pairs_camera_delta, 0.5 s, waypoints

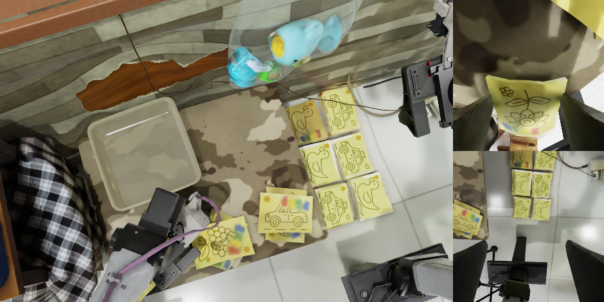R 311 -69 665, -17 -24 96, 94 -33 9, 87. L -151 227 899, 2 23 97, 69 70 -18, 73. Camera 948, 0 -21 -98

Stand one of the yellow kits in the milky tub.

R: position x=+0 y=+0 z=+0 | L: position x=+22 y=-35 z=-150 rotation rx=+28.8 ry=+2.7 rz=-16.8 grip=-4
